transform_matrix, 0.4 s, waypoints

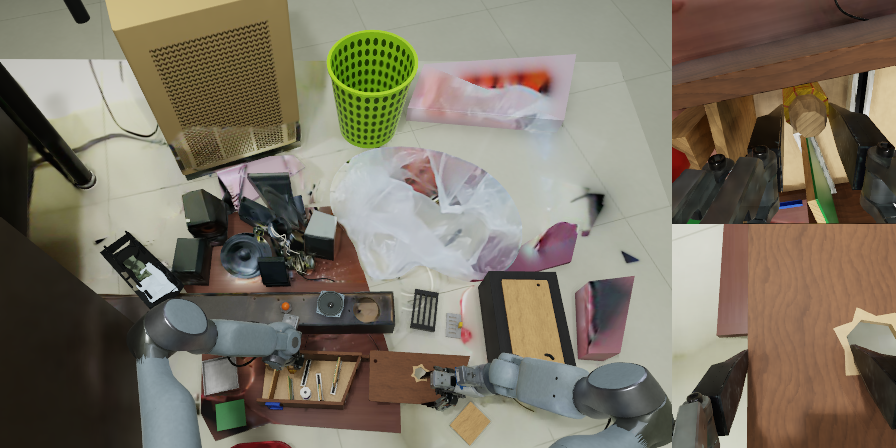R 319 -232 119, 1 57 -82, 100 -2 -1, 69. L 393 149 50, 0 0 -100, -20 -98 0, 27. Camera 74 -16 1528, 48 3 -88, 2 -100 -2
right matrix: 0.022 1.000 0.009 0.319 0.820 -0.023 0.572 -0.232 0.572 -0.005 -0.820 0.119; gripper: 0.069
left matrix: 0.980 -0.197 0.003 0.393 -0.197 -0.980 -0.001 0.149 0.003 0.000 -1.000 0.050; gripper: 0.027

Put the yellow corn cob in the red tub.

right gripper: 0.050
left matrix: 0.980 -0.198 0.001 0.394 -0.198 -0.980 -0.002 0.150 0.001 0.002 -1.000 0.070; gripper: 0.018
